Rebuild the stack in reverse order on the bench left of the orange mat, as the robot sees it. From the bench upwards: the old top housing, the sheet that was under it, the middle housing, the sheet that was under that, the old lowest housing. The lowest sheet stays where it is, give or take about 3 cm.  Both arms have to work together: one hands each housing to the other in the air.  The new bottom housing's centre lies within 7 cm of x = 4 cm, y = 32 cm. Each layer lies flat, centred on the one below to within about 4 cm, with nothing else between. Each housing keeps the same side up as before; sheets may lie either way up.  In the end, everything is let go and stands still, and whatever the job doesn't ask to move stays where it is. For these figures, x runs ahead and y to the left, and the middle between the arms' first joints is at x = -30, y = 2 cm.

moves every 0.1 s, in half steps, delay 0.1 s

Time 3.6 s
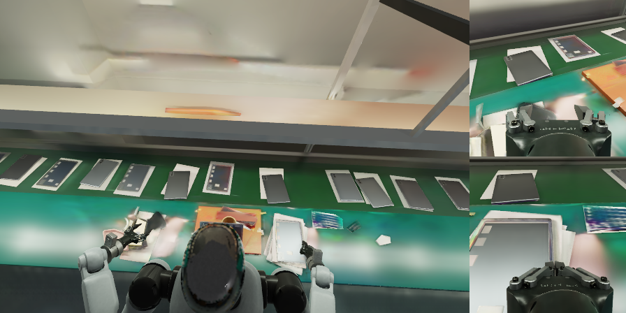C548 R616812360506563577600499493003e578743219 L385775368534557575590502458067e401748235

R482408552514496499498e529490508 L558478585514490495460e511530533
R467410581520494498498e534502523 L562476595514490495463
R450420601522490498498 L567474601516488495478
R443422613526490500498 L565472601516488495490
R444422617528490500498 L567474599516488495500e529540558
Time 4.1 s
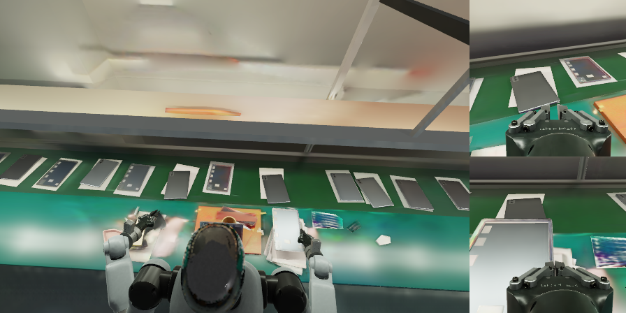C548 R609794375503555584600499497003e584745224 L398770391526547585595503469013e407758246

R444422615526490500498e532534570 L563474601516488495500e525534558
R441426611526490500498e532528572 L572478590516488495500
R437430608526490500498 L573480584516486495500
R426440595524492500498 L584482571513488493500e541522539
R417444585524492502498 L588480563514490495500e527514530
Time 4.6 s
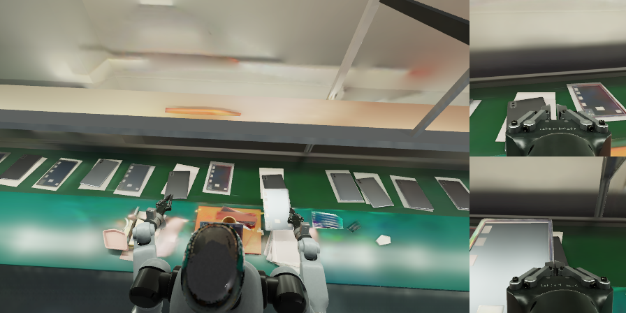C548 R595779402497537593600498504003e588754241 L415765415516534593598502483012e418768260

R402454573516496503498 L596488546508494497500
R399462563508502501498e475538564 L604490537502496498500
R378462551506502503498e465538561 L609490525e524510528
R369466541504502504498 L616488516502498500500e518506521
R360474534504502504498 L619496508500496500500
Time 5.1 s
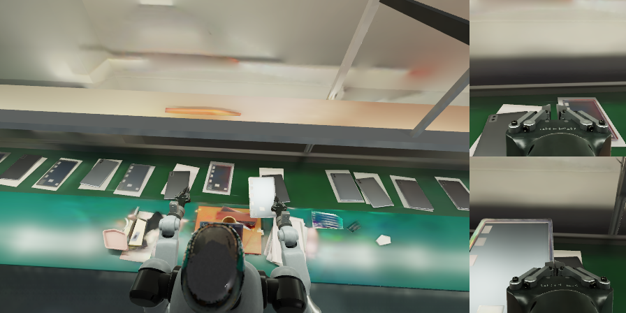C548 R571772418498530595600496503003e581763257 L439762425510529595599502489012e427771268

R358472532506504503498 L627494505500496498500
R356478530504504504498 L625494503e542506522
R356478530504502506498e448522567 L623498504500498500500e526504528
R374482529504502506498e465514565 L609502503500496500500
R388482526 L603502503
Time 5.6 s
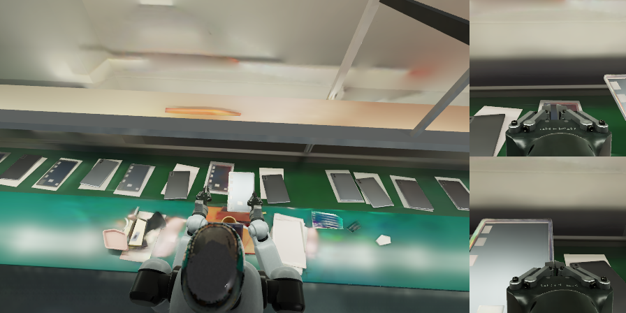C548 R538770425503530595600497498003e565771270 L468761426505529596600502494012e437772273

R419484519502500502498 L570504502e495504537
R449486512 L544502502500500500500e487502531
R481488508e512498525 L516502503
R492490505e522496518 L508502501
R501488506
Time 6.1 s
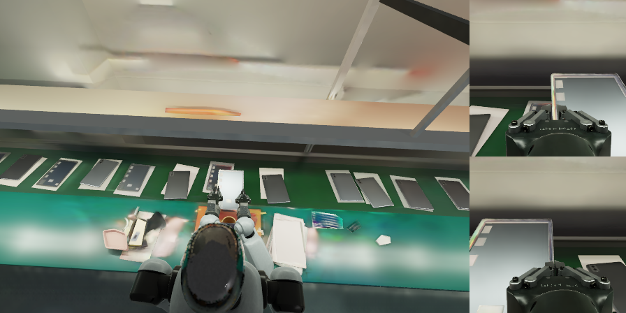C548 R523769427503530595600497497003e559773278 L481761427505529596600501495012e438773279

R498488504
R500488504
R498490502
R498494502
R500496500
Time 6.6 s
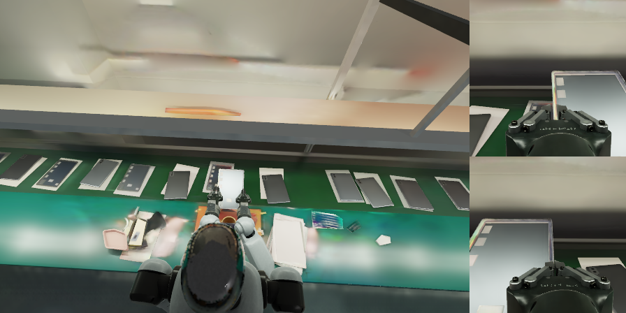C548 R523768428503529596600497497003e560772279 L481761427505529596600501495012e438773279

hold
hold
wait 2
L502514500496498500500
L502528500494498501500
L502528502e473500514
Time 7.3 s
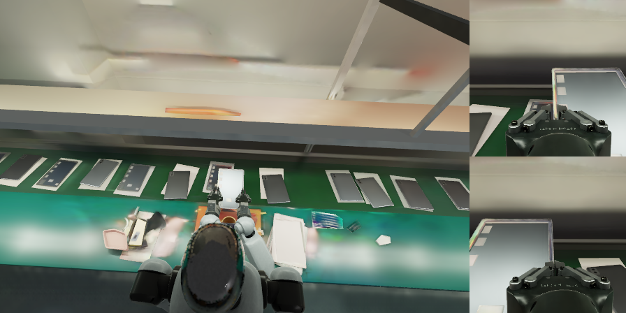C548 R523768428503528596600498497003e560772279 L481763427504530595600501496012e438773280

L500522504e458500522
L499510506
L502504502
L500504500500500500489e479498512
L500504500500500500489e479498512
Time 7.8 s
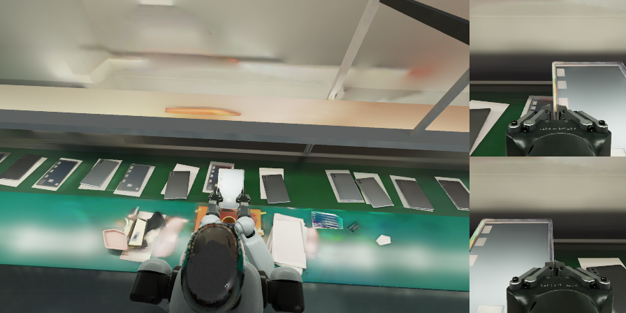C548 R523768428503528596600498497003e560772279 L482766428504531595600500496005e433773282

L500502500500500502495
hold
hold
hold
hold
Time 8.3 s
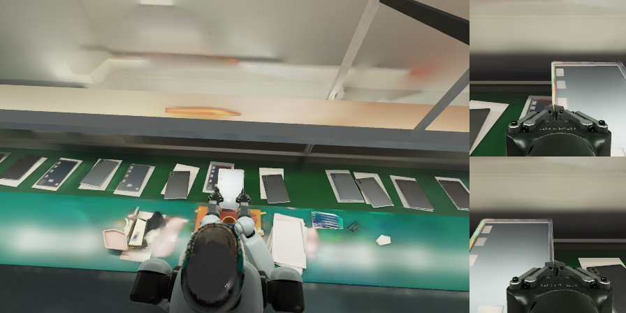C548 R523768428503529596600498497003e560772279 L482766428504531595600501496003e432773283

hold
hold
hold
R500500502500502500514
R500500502500502500512
R498500500500500500509
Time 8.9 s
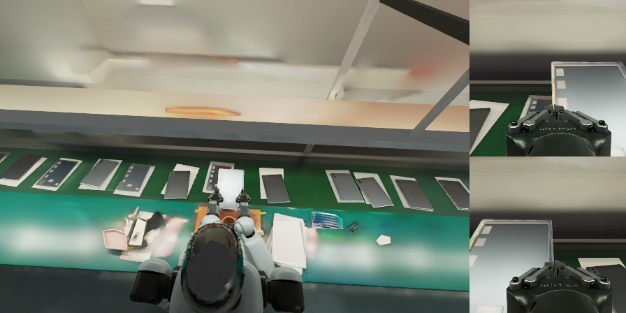C548 R524767428504528596600498497011e560772279 L481767428503532595600502496003e431773283

L502494500
L502494500
L502494500
L502496500
R500492496
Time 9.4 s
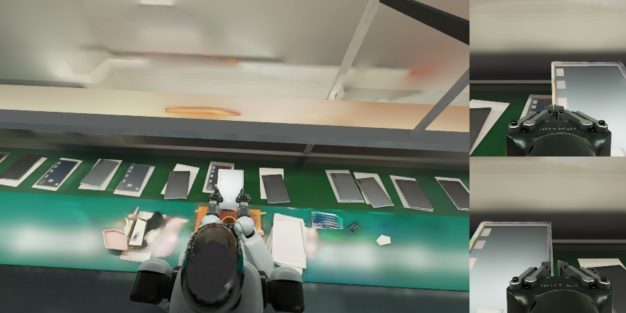C548 R523767428504528596600498497013e561772279 L481767428503531595600502496003e430773284

R499482492
R531476485500500500511e554490501 L488498499e461496515
R562478479500498502511e588482492 L474500498e439492517
R601484481502498498508 L436496497
R615498480502496498500 L413498493
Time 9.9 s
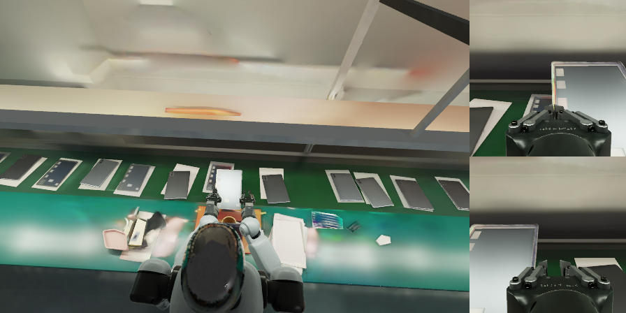C548 R531764425501529596600499499022e571769277 L477767427504532595600501495003e422771284

R627508477500496498500 L381500492e395472471
R630510477e608442447 L371498491e385460466
R629508479498498498500e604434449 L363496492504500502498
R627510479498496496500 L367498491
R624512473500498496500 L366506487
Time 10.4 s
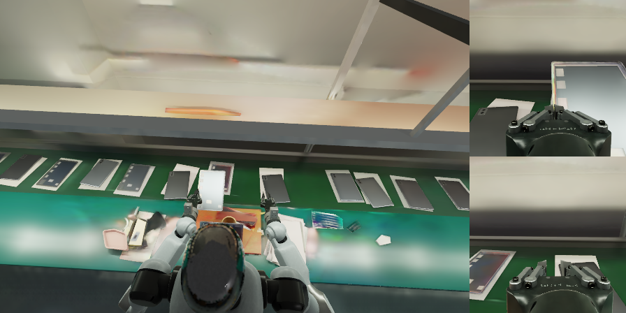C548 R563766419496530595600499504024e597755263 L444768425505530595600500495003e396761274

R620522468498498496500 L368506485
R609528457496498498500 L381516474
R604532449496498498500 L391526465
R591540436490504499500 L407544448492498503498
R584546429484512497500 L416552439484498503498
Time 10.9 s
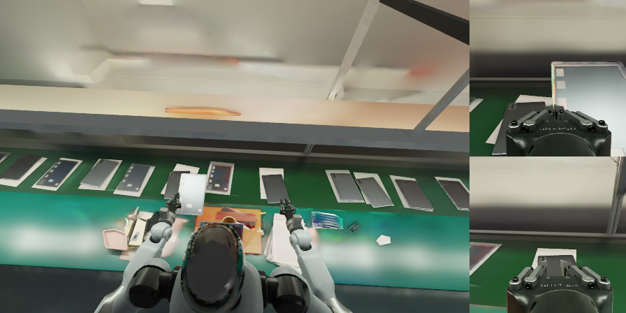C548 R587772409494532595600499506024e608741248 L418771418505530595600501495003e383749260

R563548416482512500500 L439562423478498502498
R554550409482512500500 L450564412478498502498
R550554401482512502500e469470422 L465572401476500502498
R545556398482512502500e461472423 L467576398476498502498
R547558396482514502500 L473578396478498500498e514458433
